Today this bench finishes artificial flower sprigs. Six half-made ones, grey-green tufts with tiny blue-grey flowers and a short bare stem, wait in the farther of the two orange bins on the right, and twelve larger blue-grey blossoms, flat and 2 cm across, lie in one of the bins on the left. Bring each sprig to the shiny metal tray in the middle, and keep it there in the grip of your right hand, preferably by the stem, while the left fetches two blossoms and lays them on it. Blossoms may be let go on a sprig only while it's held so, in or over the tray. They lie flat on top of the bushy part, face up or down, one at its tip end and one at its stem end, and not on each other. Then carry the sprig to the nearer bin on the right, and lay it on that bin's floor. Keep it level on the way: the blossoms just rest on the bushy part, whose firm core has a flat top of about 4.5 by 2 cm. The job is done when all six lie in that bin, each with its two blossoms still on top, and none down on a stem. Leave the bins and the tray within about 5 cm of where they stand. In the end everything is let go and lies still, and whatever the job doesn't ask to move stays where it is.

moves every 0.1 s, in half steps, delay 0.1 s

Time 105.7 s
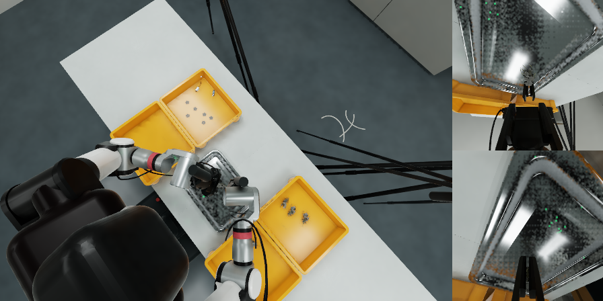C579 R506745249500600500465500406003e512671180 L494723255523597492534500594031e408677281

L527516600506464505500e516496506
L529522644506446508500e521496509
L522524674505434509500e525494510
L507524693502424510500e529492511
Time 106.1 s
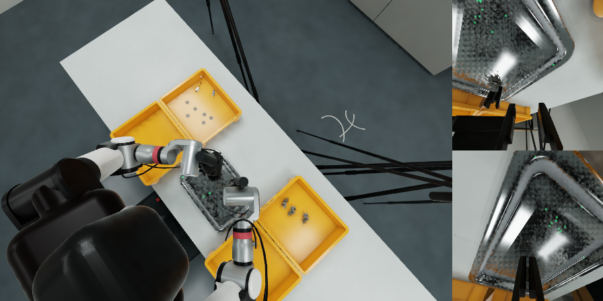C579 R506745249500600500465500406003e512671180 L498728283517598503498497600031e411676283

L483526696500418510500e529490511
L462528687495414509500e531490513
L443532663490414510500e531488513
L429538630487420510500e531488510
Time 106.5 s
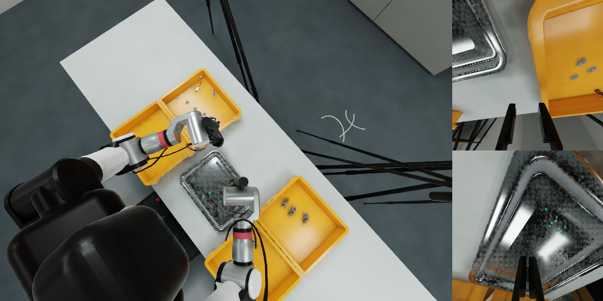C579 R506745249500600500465500406003e512671180 L490734322505600507440497580031e417674285

L425540597484428510500e526490509
L431542562482436509500e525490508
L442538535482448506500e519492505
L458530517486462504500e513494503
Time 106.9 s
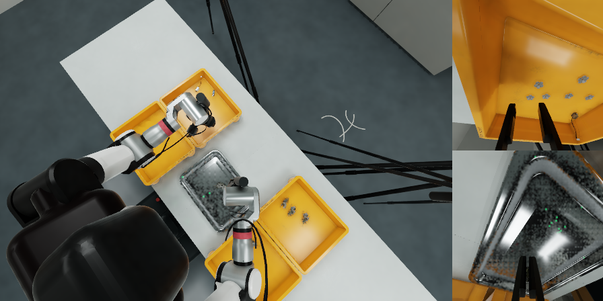C579 R506745249500600500465500406003e512671180 L475743337497600496410499544031e421672287

L476518506492478504500e509496502
L494506501497492500500e506498499
hold
hold
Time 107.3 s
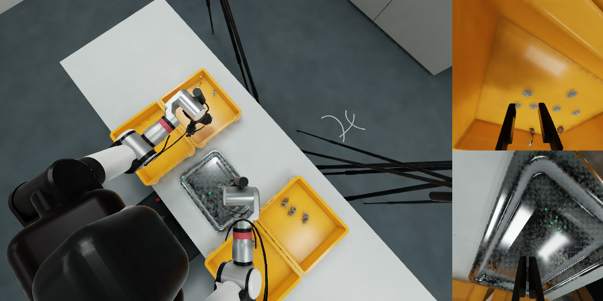C579 R506745249500600500465500406003e512671180 L472745338497600492406500535031e423672287

hold
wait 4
R499498494e499502492
R496492476502502507498e495510472
R500486450504504514498e487518440
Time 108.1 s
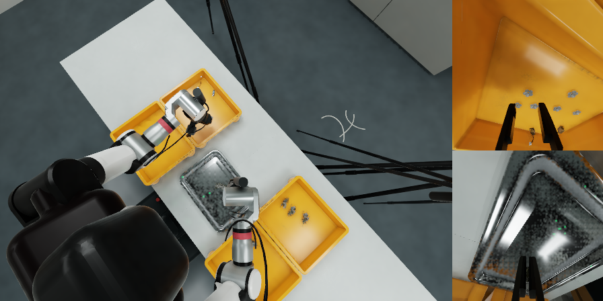C579 R505744248498600501465500406003e511672176 L472745338497600492406500535031e423672287

R510482422506506515498e480520414
R520474397507506514498e471518393
R532468373507506511498e463512379
R541462353505506504498e455500372
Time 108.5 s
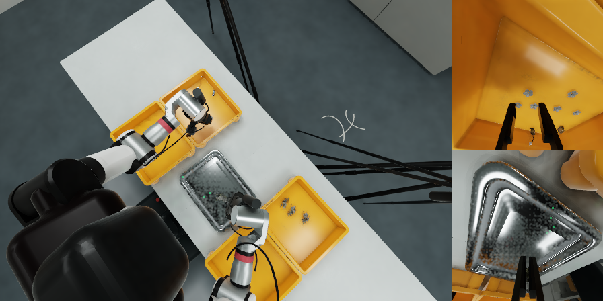C579 R509738229488599506463502407003e506674158 L472745338497600492406500535031e423672287

R543456338501504496498e451488371
R538450334496500489498e449476380
R530448341491496485498e451466392
R521452362490494487498e458464413
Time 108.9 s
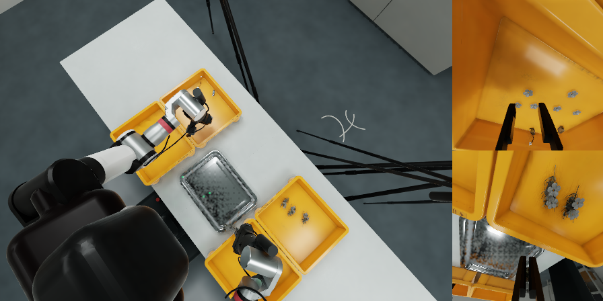C579 R516728196495600505463503407003e497671135 L472745338497600492406500535031e423672287

R513460394490494490498e467468434
R507474435494496492498e481478461
R503490474e493490484
R501498493
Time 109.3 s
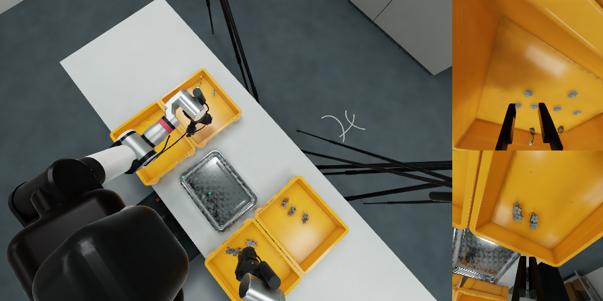C579 R518722181500600500466500406003e491667125 L472745338497600492406500535031e423672287

hold
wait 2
R505512494e496500499
R513550477502502501498e479500493
R518592450e462500489
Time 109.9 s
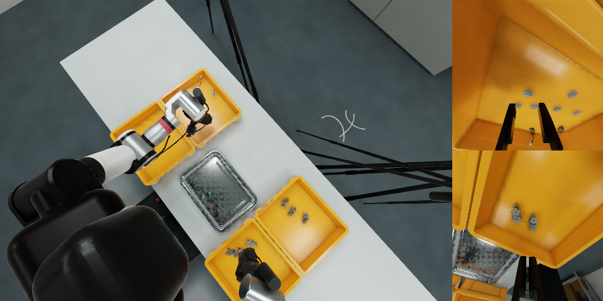C579 R520726180500600502467502406003e489666124 L472745338497600492406500535031e423672287

R512614422e453498487
R502606413497502500498e455498489
R495572431e468498492
R494530469e487500497
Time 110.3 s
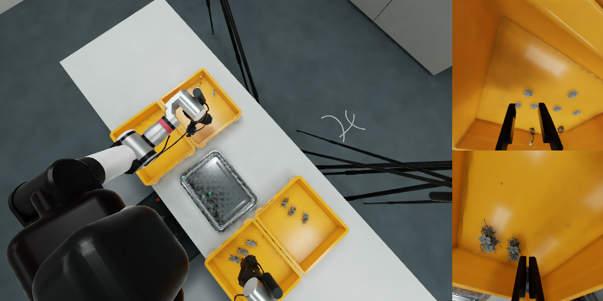C579 R521746165500600501467501406003e482666122 L472745338497600492406500535031e423672287

R499506494
hold
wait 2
R500512500
R500524500
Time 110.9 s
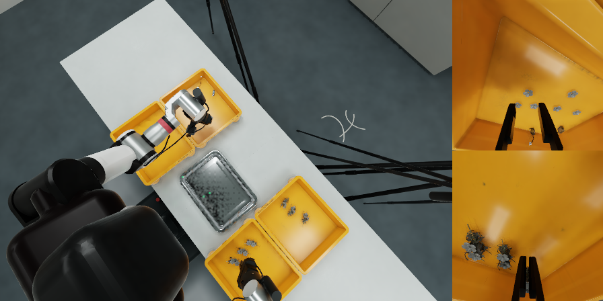C579 R522748164500600501466501406003e481666122 L472745338497600492406500535031e423672287

R497530503
R497528503
R497520503
R497514503
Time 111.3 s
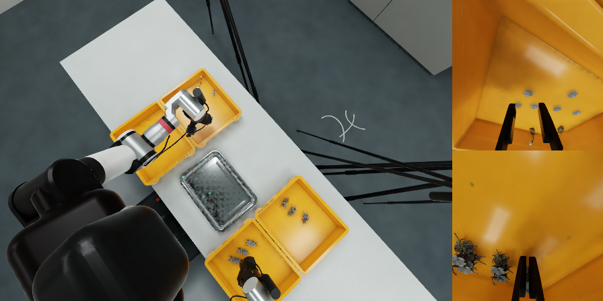C579 R522753164500600500466501406003e481667123 L472745338497600492406500535031e423672287

R497506503499498502514
R499502502499498502514
R499502502500498500510
hold
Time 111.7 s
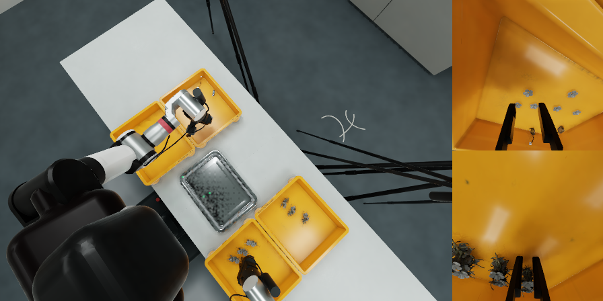C579 R522754164500600500466500406016e481668124 L472745338497600492406500535031e423672287

hold
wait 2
R498480499
R498460499
R509430505500502500521
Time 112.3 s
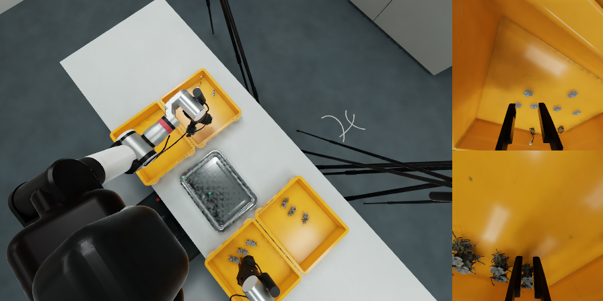C579 R521750164500600500467500406016e482667123 L472745338497600492406500535031e423672287

R515408510500502500521
R535402526500516497511
R549408538500532497500
R562412554503538497500e573488506
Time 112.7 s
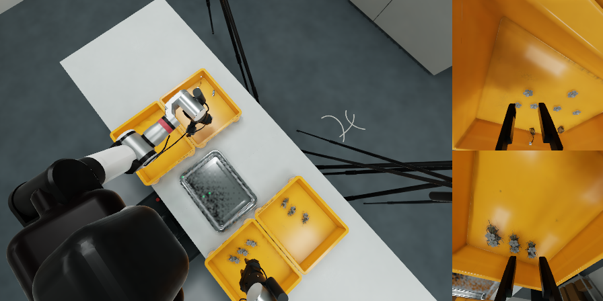C579 R526731169499600499455499411036e488665122 L472745338497600492406500535031e423672287

R568416559503538497500e588480510
R569418557500534497500
R568418562501536498500
R568418562503538497500e584478533
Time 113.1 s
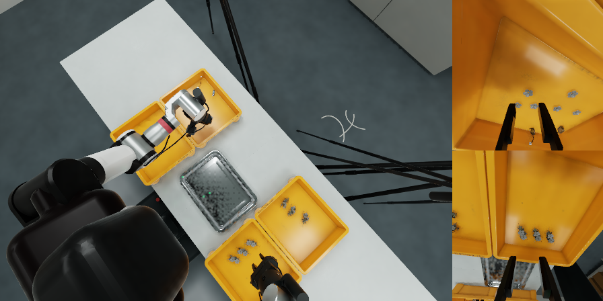C579 R539715180499600499431498427036e503662126 L472745338497600492406500535031e423672287

R568416562503538497500e592454521
R542450534501518498500
R514486511
hold
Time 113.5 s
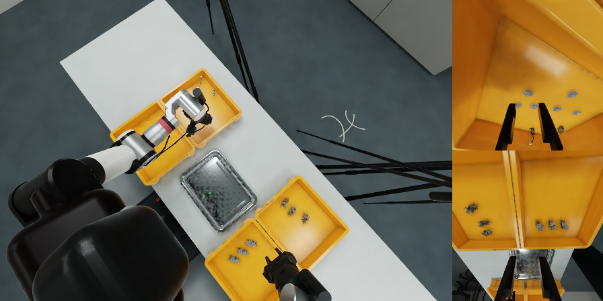C579 R547704187500600500421500439036e515658130 L472745338497600492406500535031e423672287

hold
hold
R505502504500506500500e500502503
R518510512503518500500e501508511
R538520523504534498500e502516523
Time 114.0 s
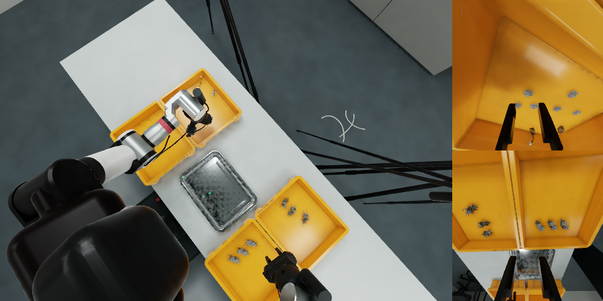C579 R549705188500600500417500444036e515659132 L472745338497600492406500535031e423672287

R553532533506548499500e503522537
R563540539506558499500e506526546
R566548542506566502500e507528555
R565556546505570504500e506528562
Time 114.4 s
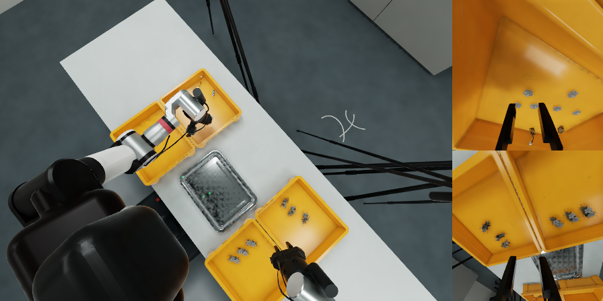C579 R562713195501600503401502483036e516663140 L472745338497600492406500535031e423672287

R560562550503570505500e505526569
R550564552502568504500e504522573
R542566550499564504500e503518572
R529564550499556504500e503514572
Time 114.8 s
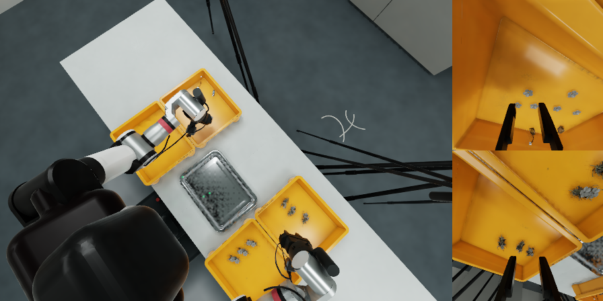C579 R574727204500600503406499535036e516668153 L472745338497600492406500535031e423672287

R520556548497550503500e499510567
R510550545496542502500e499506561
R505538541497532500500e499504551
R500528531497522500500e497502539
